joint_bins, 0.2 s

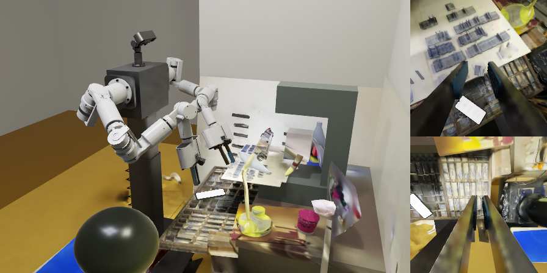R joints -33 55 49 -104 57 114 46, 444 -348 42, 21 -1 -98, -1 -100 0, 8. L joints 9 110 8 -66 -49 67 -73, 511 -77 34, 54 -26 -80, -42 -91 1, 31. Camera 939 -1617 742, -32 88 -34, 94 34 0

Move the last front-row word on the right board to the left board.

128 128 128 128 128 128 128 16 130 130 130 132 129 125 128 85
